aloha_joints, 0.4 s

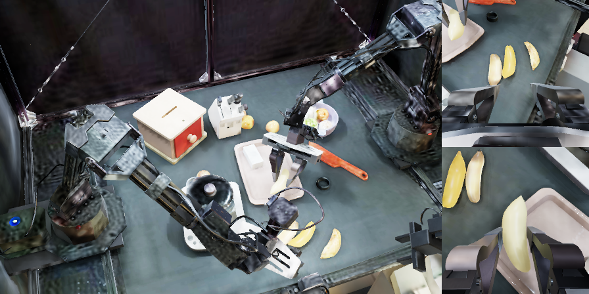R joints -4 11 25 37 41 115, -56 -41 71, -38 32 -87, 79 60 -12, 26. L joints -46 23 10 56 53 -112, -250 39 87, 27 -66 -70, -87 -47 11, 44. Camera -664 328 965, 63 -21 -75, -31 -95 0
[-0.802, 0.397, 0.174, 0.974, 0.932, -1.952, 0.73, -0.078, 0.194, 0.434, 0.648, 0.713, 2.007, 0.43]

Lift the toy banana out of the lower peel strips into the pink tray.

[-0.807, 0.399, 0.161, 0.973, 0.930, -1.940, 0.74, -0.191, 0.245, 0.455, 0.767, 0.723, 1.784, 0.26]
